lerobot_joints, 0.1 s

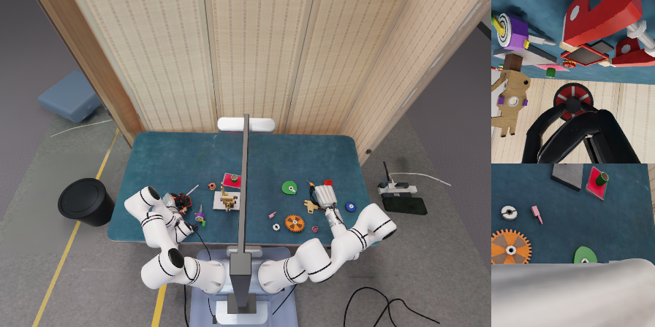R joints 31 -61 -19 -108 -71 95 -11, 364 -328 212, 33 62 -71, 89 5 46, 0, tips -20 101 109, -41 103 141, -35 73 84, -48 74 69, -61 80 56. L joints -66 -80 8 -115 -13 89 -21, 395 306 117, 69 -61 -40, 61 78 -14, 19, tips 26 93 112, 52 114 136, 44 73 82, 57 75 69, 70 80 55. Camera -156 -2 1303, 54 -1 -84, -1 -100 1
{"right_j1.pos": 31.3, "right_j2.pos": -61.3, "right_j3.pos": -18.6, "right_j4.pos": -107.8, "right_j5.pos": -71.2, "right_j6.pos": 94.5, "right_j7.pos": -10.6, "right_grip.pos": 0, "right_thumb_x.pos": -19.5, "right_thumb_y.pos": 101.2, "right_thumb_z.pos": 109.2, "right_index_x.pos": -41.3, "right_index_y.pos": 103.3, "right_index_z.pos": 140.7, "right_middle_x.pos": -34.9, "right_middle_y.pos": 73.5, "right_middle_z.pos": 83.9, "right_ring_x.pos": -47.6, "right_ring_y.pos": 74.4, "right_ring_z.pos": 69.1, "right_little_x.pos": -61.5, "right_little_y.pos": 80.5, "right_little_z.pos": 55.8, "left_j1.pos": -66.1, "left_j2.pos": -80.4, "left_j3.pos": 8.1, "left_j4.pos": -115.1, "left_j5.pos": -13.3, "left_j6.pos": 89.4, "left_j7.pos": -20.7, "left_grip.pos": 18, "left_thumb_x.pos": 25.7, "left_thumb_y.pos": 93.0, "left_thumb_z.pos": 111.9, "left_index_x.pos": 52.2, "left_index_y.pos": 114.0, "left_index_z.pos": 135.6, "left_middle_x.pos": 44.4, "left_middle_y.pos": 73.2, "left_middle_z.pos": 82.3, "left_ring_x.pos": 57.3, "left_ring_y.pos": 75.1, "left_ring_z.pos": 68.5, "left_little_x.pos": 69.9, "left_little_y.pos": 80.4, "left_little_z.pos": 54.5}

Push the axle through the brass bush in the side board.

{"right_j1.pos": 31.3, "right_j2.pos": -61.3, "right_j3.pos": -18.6, "right_j4.pos": -107.8, "right_j5.pos": -71.2, "right_j6.pos": 94.5, "right_j7.pos": -10.6, "right_grip.pos": 0, "right_thumb_x.pos": -19.6, "right_thumb_y.pos": 101.1, "right_thumb_z.pos": 109.5, "right_index_x.pos": -41.2, "right_index_y.pos": 102.9, "right_index_z.pos": 140.4, "right_middle_x.pos": -34.9, "right_middle_y.pos": 73.5, "right_middle_z.pos": 83.9, "right_ring_x.pos": -47.6, "right_ring_y.pos": 74.4, "right_ring_z.pos": 69.1, "right_little_x.pos": -61.5, "right_little_y.pos": 80.5, "right_little_z.pos": 55.8, "left_j1.pos": -63.6, "left_j2.pos": -78.7, "left_j3.pos": 11.5, "left_j4.pos": -112.5, "left_j5.pos": -0.5, "left_j6.pos": 84.1, "left_j7.pos": -19.9, "left_grip.pos": 0, "left_thumb_x.pos": 25.7, "left_thumb_y.pos": 93.0, "left_thumb_z.pos": 112.0, "left_index_x.pos": 52.2, "left_index_y.pos": 114.0, "left_index_z.pos": 135.6, "left_middle_x.pos": 44.4, "left_middle_y.pos": 73.2, "left_middle_z.pos": 82.3, "left_ring_x.pos": 57.3, "left_ring_y.pos": 75.1, "left_ring_z.pos": 68.5, "left_little_x.pos": 69.9, "left_little_y.pos": 80.4, "left_little_z.pos": 54.5}
